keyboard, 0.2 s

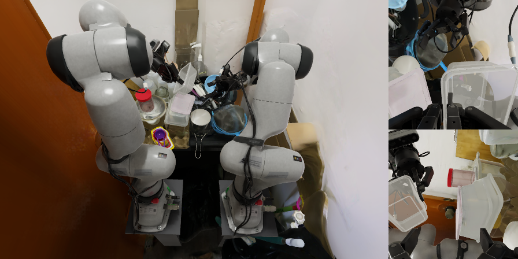R 50 706 782, -91 -3 -41, -9 99 14, 90. L -74 613 744, 78 53 -32, 43 -84 -34, 7. Camera 959, -1 80 60, 100 2 0

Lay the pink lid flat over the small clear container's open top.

R> a7 s3 L> a1 f1 w1 x7
